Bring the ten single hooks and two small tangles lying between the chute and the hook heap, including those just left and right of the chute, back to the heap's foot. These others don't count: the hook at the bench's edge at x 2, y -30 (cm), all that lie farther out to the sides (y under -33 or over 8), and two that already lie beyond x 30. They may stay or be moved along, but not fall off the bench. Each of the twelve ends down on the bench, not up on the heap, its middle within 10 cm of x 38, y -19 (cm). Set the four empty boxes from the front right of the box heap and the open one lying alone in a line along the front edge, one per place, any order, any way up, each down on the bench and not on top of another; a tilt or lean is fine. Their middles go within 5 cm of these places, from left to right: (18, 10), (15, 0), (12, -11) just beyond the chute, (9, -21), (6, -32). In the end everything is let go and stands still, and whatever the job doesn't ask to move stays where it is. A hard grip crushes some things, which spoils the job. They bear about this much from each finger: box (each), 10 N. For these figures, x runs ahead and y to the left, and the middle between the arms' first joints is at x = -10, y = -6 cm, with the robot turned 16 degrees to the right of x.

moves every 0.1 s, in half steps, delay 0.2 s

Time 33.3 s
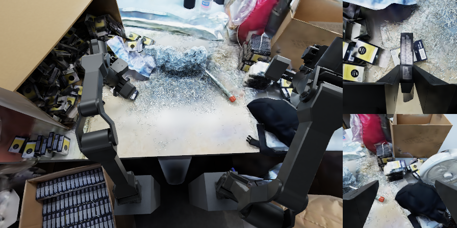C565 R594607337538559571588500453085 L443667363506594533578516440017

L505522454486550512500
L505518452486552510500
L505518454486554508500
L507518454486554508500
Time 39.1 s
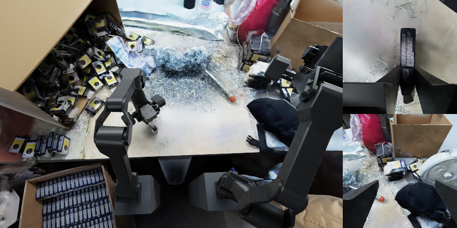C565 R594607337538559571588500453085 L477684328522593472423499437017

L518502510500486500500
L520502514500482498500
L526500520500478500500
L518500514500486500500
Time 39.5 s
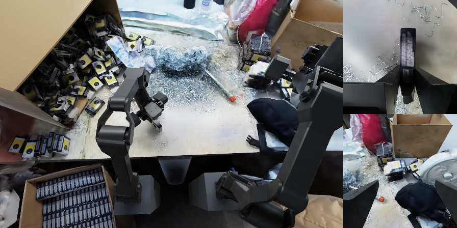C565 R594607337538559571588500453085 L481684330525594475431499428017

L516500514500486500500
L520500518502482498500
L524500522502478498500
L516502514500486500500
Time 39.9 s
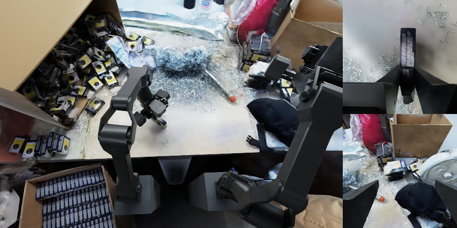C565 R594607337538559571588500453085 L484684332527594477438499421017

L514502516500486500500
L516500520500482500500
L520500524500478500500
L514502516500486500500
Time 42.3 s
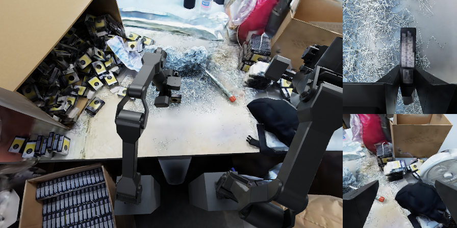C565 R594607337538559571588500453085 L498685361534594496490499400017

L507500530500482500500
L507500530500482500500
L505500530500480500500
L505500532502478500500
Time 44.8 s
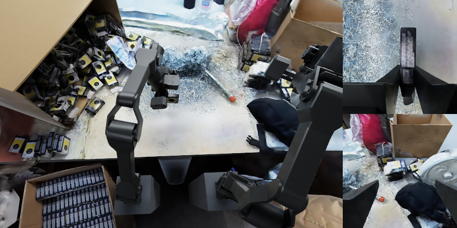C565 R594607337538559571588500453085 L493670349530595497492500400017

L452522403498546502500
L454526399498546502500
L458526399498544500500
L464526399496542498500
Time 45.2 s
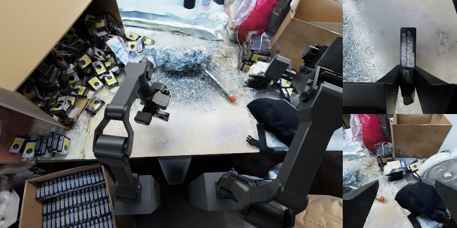C565 R594607337538559571588500453085 L482674328526596486458498409017

L468526403496540496500
L474524410498538496500
L481524422498534496500
L483520436498526496500
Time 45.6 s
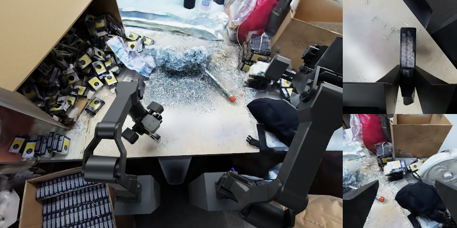C565 R594607337538559571588500453085 L477679311524595478437498423017

L489514452498520496500
L495508470498512498500
L498504488
hold
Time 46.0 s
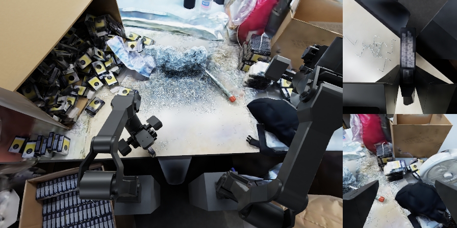C565 R594607337538559571588500453085 L474682299523593473424500435017

hold
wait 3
L500512498
L502522500
L502530496
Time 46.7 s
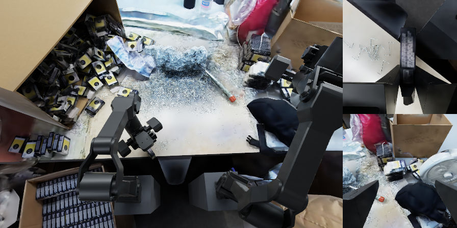C565 R594607337538559571588500453085 L474683298523593472424499435017

L502518498
L510508506500502500500
L518504514
L522502518500504500500
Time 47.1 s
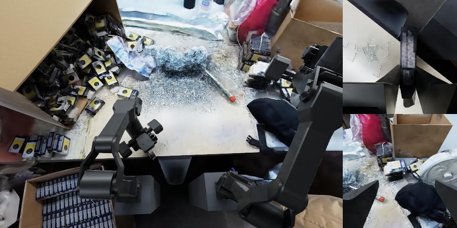C565 R594607337538559571588500453085 L474686298522593472423499436017

L524502520
L524500522500504498500
L524500522
L524500522502504498500
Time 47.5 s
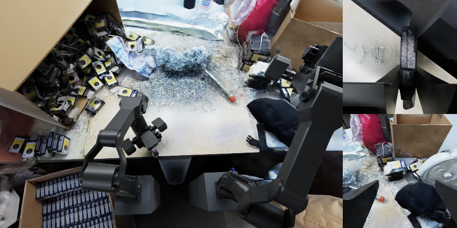C565 R594607337538559571588500453085 L479686302521593471422498438017

L518500518
L520500516500496500500
L524500516500490500500
L526500518500488500500
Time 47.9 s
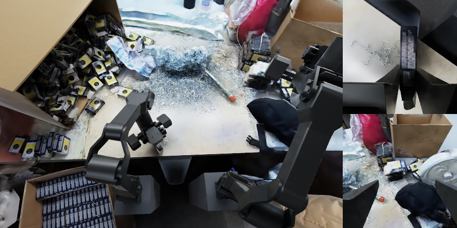C565 R594607337538559571588500453085 L482686305521594472421500439017

L526500518500486500500
L526500516498486500500
L520500514500490498500
L518500514500486500500
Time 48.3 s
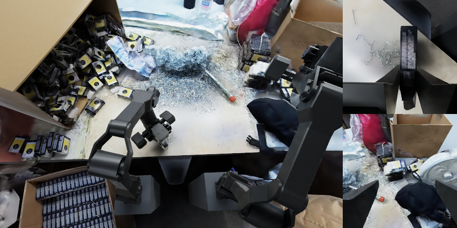C565 R594607337538559571588500453085 L488687309523594474428499431017

L522500516500480500500
L526500520500476500500
L518502510500486498500
L516500512500484498500
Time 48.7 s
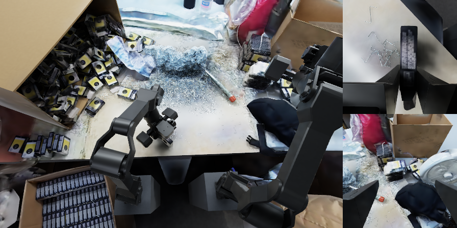C565 R594607337538559571588500453085 L491687311525594476435498424017

L518500516500478500500
L522500518500476500500
L520500520500476500500
L518500522500478498500
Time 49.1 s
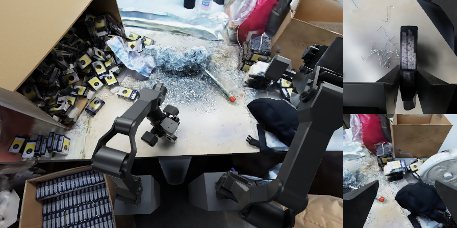C565 R594607337538559571588500453085 L495687314528594480446499416017

L520500524500476498500
L512502514500486500500
L512500516500486500500
L514500522500484500500
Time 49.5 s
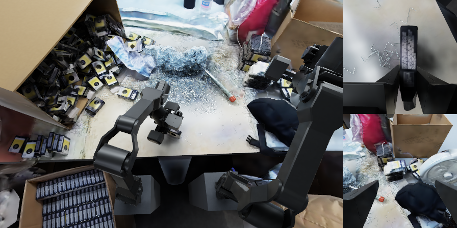C565 R594607337538559571588500453085 L499687319531594486461499408017

L516500526500478500500
L514500522500482498500
L512500522500482498500
L512500526500480500500
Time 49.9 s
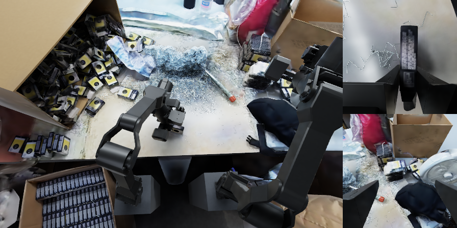C565 R594607337538559571588500453085 L502687323532594490472499404017

L513500530500478500500
L510500522500482500500
L508502522500482500500
L508500526500480500500
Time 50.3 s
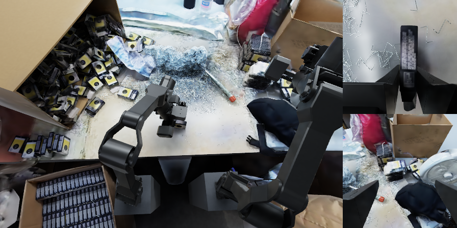C565 R594607337538559571588500453085 L504687328534594494485499401017

L511500528500478500500
L506500518500486500500
L504500520500486498500
L504502524498484498500
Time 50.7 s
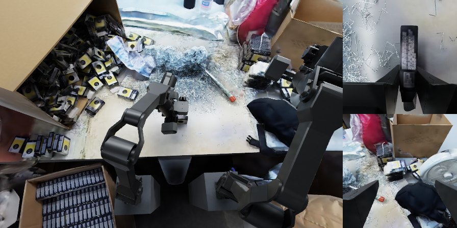C565 R594607337538559571588500453085 L505687333534594499498500400017

L505500530498480500500
L504498526500482500500
L500502526500486500500
L499502528500490500500
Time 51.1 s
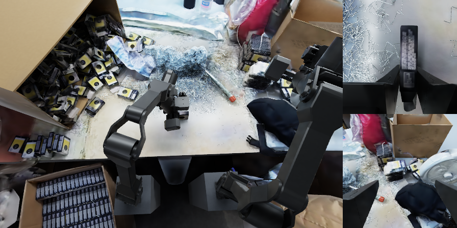C565 R594607337538559571588500453085 L506687337534594502508499400017

L499500530500492500500
L497500530500490500500
L497502530500490500500
L497500530500490500500
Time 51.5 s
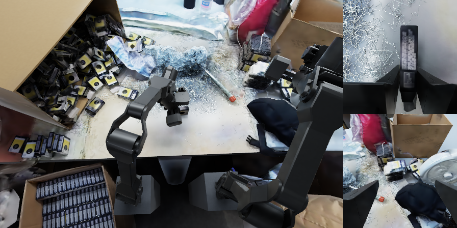C565 R594607337538559571588500453085 L506687343534594505516499401017

L498502522500494500500
L496500522
L494500526
L493500528
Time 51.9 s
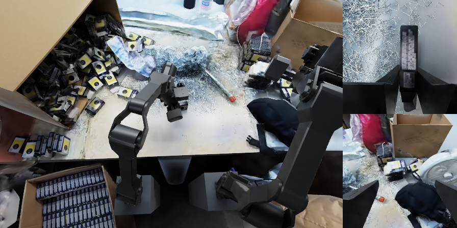C565 R594607337538559571588500453085 L506687348533594507521500402017

L493500528
L495500530
L495502528
L493502528
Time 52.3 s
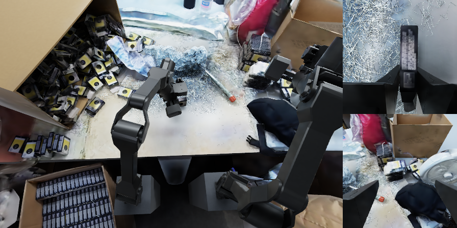C565 R594607337538559571588500453085 L504687354533594507521500402017

L494498526
L494500526500498500500
L495500528
L495500528
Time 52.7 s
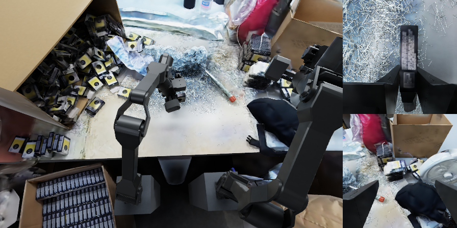C565 R594607337538559571588500453085 L503687360533594507521500402017

L493500530500498500500
L495500528
L495502528500496500500
L495500528
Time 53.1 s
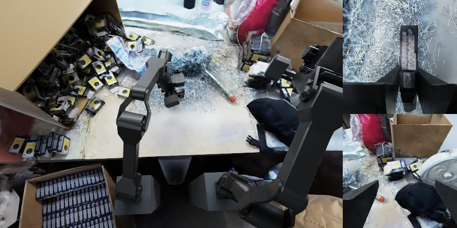C565 R594607337538559571588500453085 L502687366533594507522500403017

L494500526
L498468504
L504436482
L511416454
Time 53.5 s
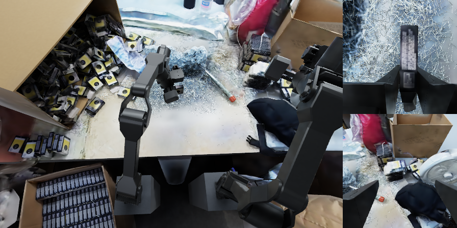C565 R594607337538559571588500453085 L501687370533594508524500403017

L517412434
L511450454
L504484486
hold
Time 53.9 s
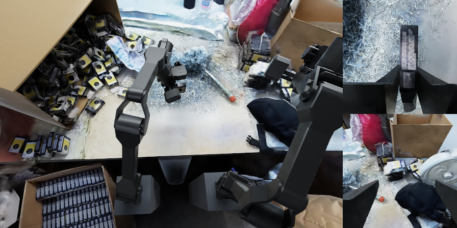C565 R594607337538559571588500453085 L503671361533594508523500403017

hold
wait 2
L504500494500502500500
L512504474498512500500
L519512448498524502500
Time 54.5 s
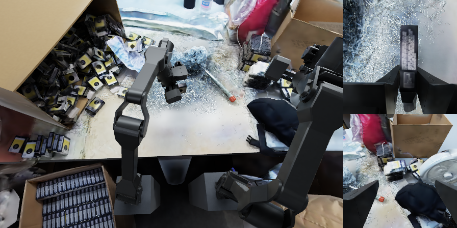C565 R594607337538559571588500453085 L503671360533594508524500403017

L527518424500536502500
L528524401500546502500
L524528386500552502500
L518532376500554502500
